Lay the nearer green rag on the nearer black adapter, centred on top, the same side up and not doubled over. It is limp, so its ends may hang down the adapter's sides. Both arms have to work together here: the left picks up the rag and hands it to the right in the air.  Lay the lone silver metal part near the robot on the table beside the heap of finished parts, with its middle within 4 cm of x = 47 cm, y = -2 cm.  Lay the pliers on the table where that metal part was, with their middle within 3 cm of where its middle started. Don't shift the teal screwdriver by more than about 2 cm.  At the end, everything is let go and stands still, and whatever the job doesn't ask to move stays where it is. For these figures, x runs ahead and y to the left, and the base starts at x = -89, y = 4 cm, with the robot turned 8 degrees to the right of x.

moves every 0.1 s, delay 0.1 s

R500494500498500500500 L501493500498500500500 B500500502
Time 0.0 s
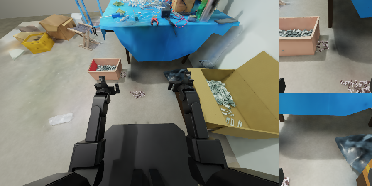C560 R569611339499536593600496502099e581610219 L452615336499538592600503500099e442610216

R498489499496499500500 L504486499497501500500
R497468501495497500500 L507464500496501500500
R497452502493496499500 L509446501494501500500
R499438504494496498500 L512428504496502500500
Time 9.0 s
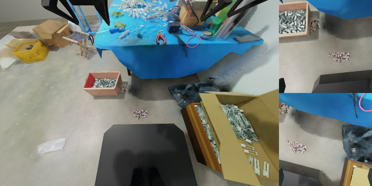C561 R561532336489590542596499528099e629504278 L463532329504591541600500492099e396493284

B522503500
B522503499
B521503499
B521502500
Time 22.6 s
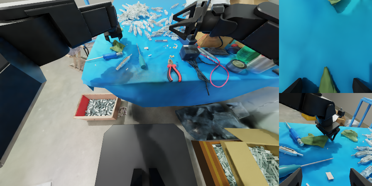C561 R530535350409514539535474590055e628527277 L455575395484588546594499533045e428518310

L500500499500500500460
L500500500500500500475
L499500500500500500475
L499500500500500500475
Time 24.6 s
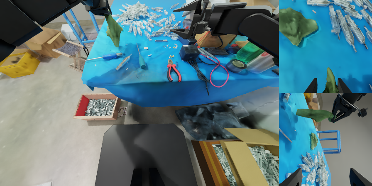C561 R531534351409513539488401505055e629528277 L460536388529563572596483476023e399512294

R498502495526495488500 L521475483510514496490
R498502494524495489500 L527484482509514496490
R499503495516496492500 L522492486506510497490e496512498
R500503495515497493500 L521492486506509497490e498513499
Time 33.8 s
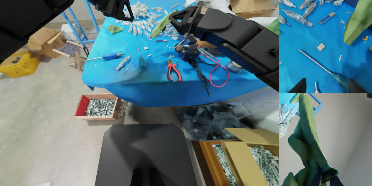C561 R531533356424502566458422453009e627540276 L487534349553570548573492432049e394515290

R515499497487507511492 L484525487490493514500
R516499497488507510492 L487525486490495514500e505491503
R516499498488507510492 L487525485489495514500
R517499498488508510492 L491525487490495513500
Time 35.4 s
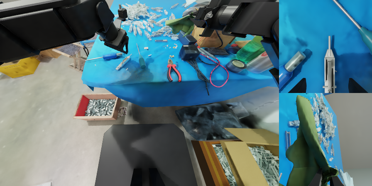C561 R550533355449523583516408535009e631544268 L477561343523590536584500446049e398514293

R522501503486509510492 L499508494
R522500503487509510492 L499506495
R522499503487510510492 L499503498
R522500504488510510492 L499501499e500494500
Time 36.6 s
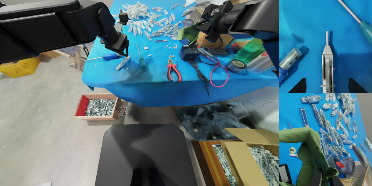C561 R562545358461539584521415549009e633544264 L477564342523591535584500445049e398513293

R503530492505493483492
R504525486505493484492e506500487
R505523482504493485492e508499484
R506516479503494489492
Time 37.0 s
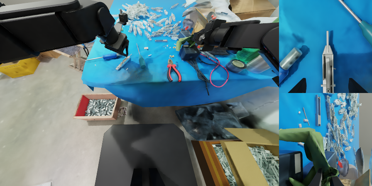C561 R563555355462540583496409542009e634544261 L477564342523591535584500445049e398513293

R507509480502496491492
R507507482502497492492
R503506487501498496492
R503506489500499497492
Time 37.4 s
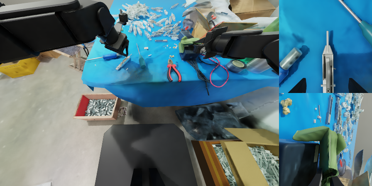C561 R565556349462541583487409539009e637542256 L477564342523591535584500445049e398513293

R504505490500499497492
R505504490501499497492
R505505490501500497492
R504505491
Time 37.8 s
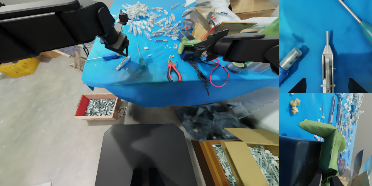C561 R566557347462540583485408537009e638541253 L477564342523591535584500445049e398513293

R503504491500499498492
R504503492
R504503494
R502501496
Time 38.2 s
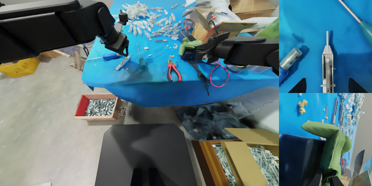C561 R566558345462541583483409537009e639540251 L477564342523591535584500445049e398513293

R502501498
R502501498
R503501498
R503501498
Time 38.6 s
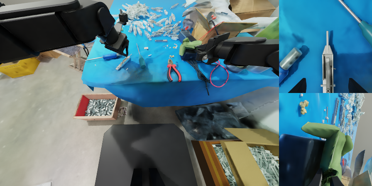C561 R566558344462541583483409537009e639540251 L477564342523591535584500445049e398513293

R502500498
hold
hold
hold
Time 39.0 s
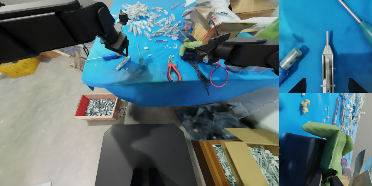C561 R566559344462541583483409537009e640540251 L477564342523591535584500445049e398513293

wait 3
R500500500500500499515 L501504502
R500500500500500499515 L503509503
R500499500500500500514 L503519503
L504527502498499501500
R501499497499499499500 L503533499496499502500
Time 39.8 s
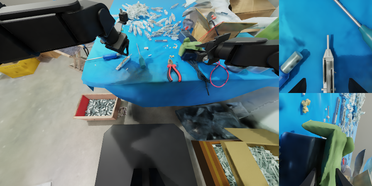C561 R567559344462541583482409537022e640539250 L478566343523590537584500446049e398514293

R503498493499499498500 L504531499497500502500
R508495485499497496500 L504522499
R509494477498495495500 L503517499
R508490478497494492500 L503512499
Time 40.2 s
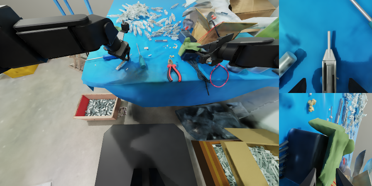C561 R569558339461545581476411538023e641535247 L478572343522591536584500446049e399517294

R502487482496492490500 L503511499
R493473491497490489500 L503510499
R491469496498490489500 L503510499
R490473501501493494500 L503510499
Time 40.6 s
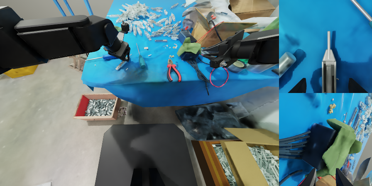C561 R571553333462558572456420541023e643529246 L478572343522591536584500446049e399517294

R488483500499494495500 L503510499
R489487498497493494500 L503508498
R488481501499493496500 L502504500
R492484502500495497500
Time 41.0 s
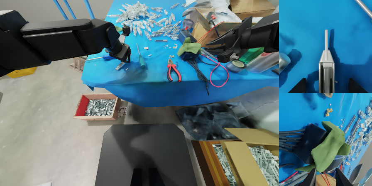C561 R568548331462564567446426540023e641527251 L478574343522591534584500446049e400518295

R493488502500496497500
R494489503500497497500
R493488503499496497500
R494488503499496497500
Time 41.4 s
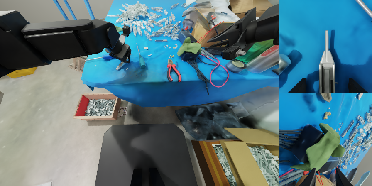C561 R567546329462568563440430539023e640526255 L478575343522591534584500446049e400518295

R495489505
R496493504e499489504
R497496503e500490502
R500496503
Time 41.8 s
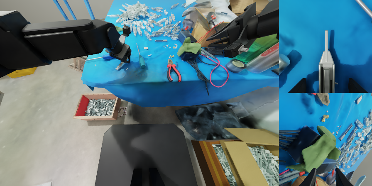C561 R565545330461569562437431537023e640524257 L479575343522591534584500446049e400518295

R503496503
R503495503
R501496503
R501497502
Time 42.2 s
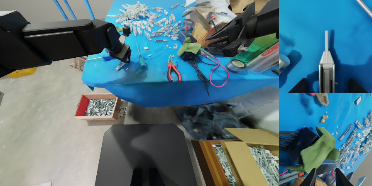C561 R565544331461568562438431537023e640523257 L479575343522591534584500446049e400518295

R500498501
hold
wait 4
L500499500500500500460
L500499500500500500460
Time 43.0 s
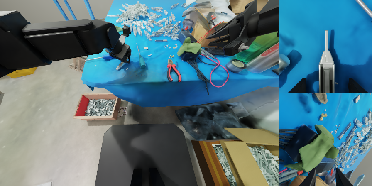C561 R565544331462568562438431537023e640523257 L479575343522591534584500446036e400518295

L500499500500500500465
L500499500500500500484
L500499500500500500484
L500499500500500499484
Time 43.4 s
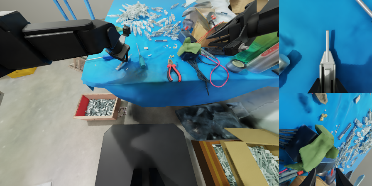C561 R565544331462568562438431537023e639523258 L479575343522591535584500446017e400518295

R497500499499498498500 L500493500
R495500499498497496500 L500487500
R489500501498494492507 L500472502
R480501501497490489507e488482528 L500459503
R481500501498492493500e491480520 L501461507504500499490
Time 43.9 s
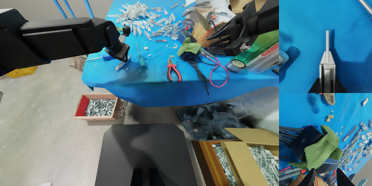C561 R563545330465575556429439536028e638520262 L478571342521593531584499446017e400517295

R485501500498492491505 L502463518504500498490
R483505499495490488505 L501470525
R481501500497492492500 L501473525503499499490
R482499501499493493506e488475517 L501476530504499498490
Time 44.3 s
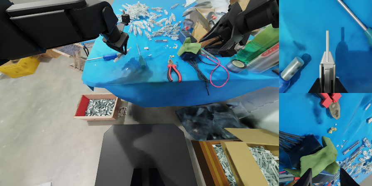C561 R557545330469581550419450530033e633512269 L478563348521592532584500446017e401513296

R487503498496493492506e488469513 L501483534
R488501500497492490500 L500484541502498499490
R484502501498492490506 L500483543502498499490
R482504498496491490505 L500481543502498498490
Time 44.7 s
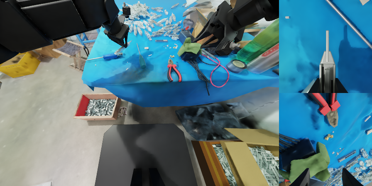C561 R554547329475587542411462526039e628502275 L479562360522592532582500443017e406511299

R483501500497491490500e478465517 L498481543502497498490
R484501500497491490506e476461514 L498481544503498499490
R486502500497492489506 L499481544503498499490
R485503501497492489500 L499481543502497498490
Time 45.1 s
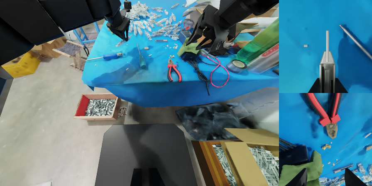C561 R549547328482592536405475517046e619491281 L479561374522592532582500443017e414511303

R482504499496490488506e466466517 L497486543502497498490
R481502500496489486505e460459516 L496491544502498498490
R487500501498493490500 L497490531502497499490
R488505502498493492500 L496503522502496499490
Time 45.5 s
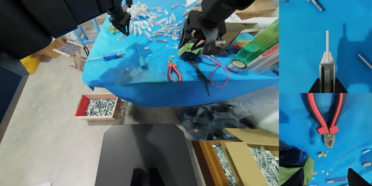C561 R542548327493596529401491505051e608480286 L479562388522592532583500444017e423511307

R489510499496493491500e471481511 L497514516
R491507501499495492500e474481508 L497513511
R491509500500496496505 L499519506
R497515500500498499505 L499517506
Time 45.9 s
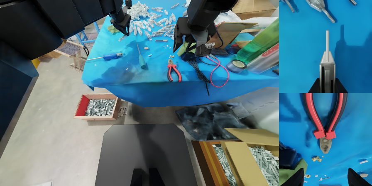C561 R539551327499596526400499499052e600475289 L479566392523591534583500444017e428513309

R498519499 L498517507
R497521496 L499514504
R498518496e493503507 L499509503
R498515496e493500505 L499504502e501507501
